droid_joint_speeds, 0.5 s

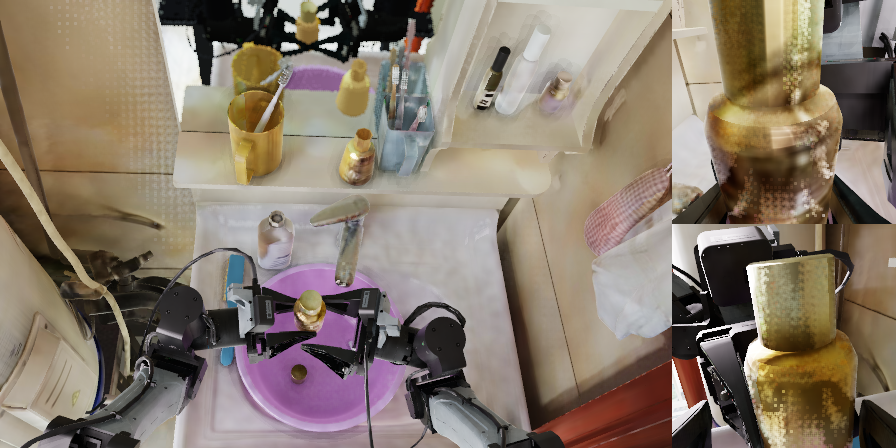R joints 13 89 33 65 -64 11, 302 -22 230, 21 98 7, 98 -21 -6, 74. L joints -17 94 41 52 66 3, 314 -7 219, 12 -99 0, -99 -12 -5, 44. Camera -8 28 1058, 50 -9 -86, -3 -100 9

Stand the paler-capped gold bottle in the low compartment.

[0.00, 0.00, 0.01, -0.03, -0.01, -0.03, 0.25, 0.00, 0.01, -0.01, 0.04, 0.00, -0.02, 0.66]
